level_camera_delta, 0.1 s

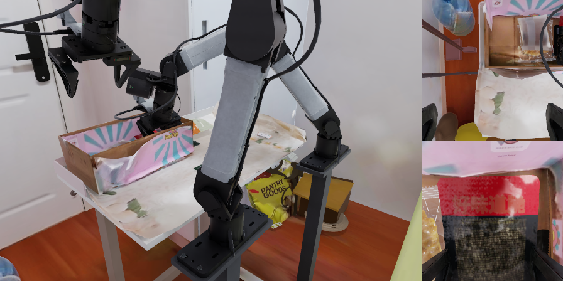R -167 352 817, -27 92 29, 69 -2 72, 70. L -227 130 568, -32 90 29, 67 0 74, 98. Camera 401, 0 40 92, 100 1 0

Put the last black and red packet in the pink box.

R500500500500500500513 L500500500500500500501
